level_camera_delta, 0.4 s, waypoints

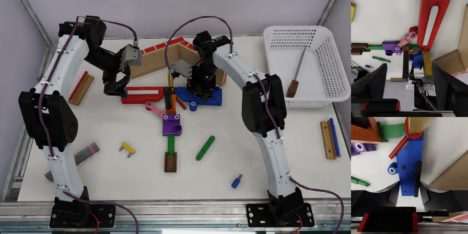R 73 886 610, -33 94 2, 7 1 100, 58. L -182 756 563, 64 77 0, 1 0 100, 87. Camera 929, -3 87 50, 100 3 0

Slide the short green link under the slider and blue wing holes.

R501499509501490501459 L500500500500500500501
